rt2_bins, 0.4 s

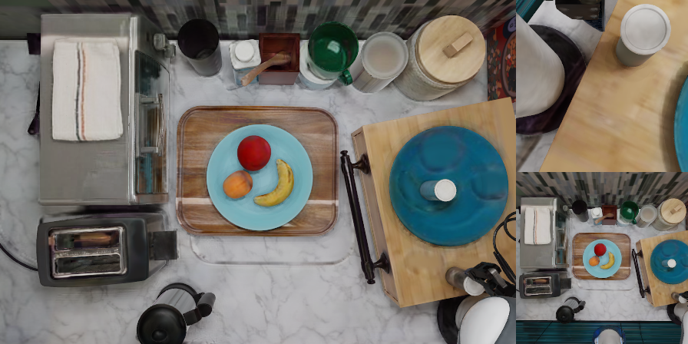R 315 -368 238, 0 0 -100, 82 57 0, 66. Camera 499 49 1082, 4 0 -100, -1 -100 0

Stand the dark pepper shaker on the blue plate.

0 128 128 111 128 128 128 64
